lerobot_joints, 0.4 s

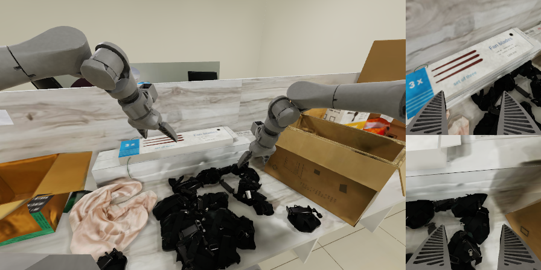R joints 10 -47 -104 -83 128 -50 -37, 393 -198 105, 37 9 -92, 22 -98 0, 118. L joints -10 70 81 -117 -146 50 63, 328 200 280, 54 -12 -83, -21 -98 0, 119. Base. Camera -242 24 586, 89 1 -46, 1 -100 0
{"right_j1.pos": 9.7, "right_j2.pos": -47.0, "right_j3.pos": -103.7, "right_j4.pos": -83.5, "right_j5.pos": 128.4, "right_j6.pos": -50.2, "right_j7.pos": -36.8, "right_grip.pos": 99, "left_j1.pos": -9.9, "left_j2.pos": 70.2, "left_j3.pos": 81.1, "left_j4.pos": -117.4, "left_j5.pos": -146.4, "left_j6.pos": 49.7, "left_j7.pos": 63.3, "left_grip.pos": 99, "forward.pos": 0.0, "left.pos": 0.0, "turn_left.pos": 0.0}

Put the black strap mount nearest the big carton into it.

{"right_j1.pos": 8.3, "right_j2.pos": -45.5, "right_j3.pos": -104.0, "right_j4.pos": -79.8, "right_j5.pos": 126.1, "right_j6.pos": -50.1, "right_j7.pos": -33.8, "right_grip.pos": 99, "left_j1.pos": -9.9, "left_j2.pos": 70.2, "left_j3.pos": 81.1, "left_j4.pos": -117.4, "left_j5.pos": -146.4, "left_j6.pos": 49.7, "left_j7.pos": 63.3, "left_grip.pos": 99, "forward.pos": -0.3, "left.pos": 0.1, "turn_left.pos": 0.0}
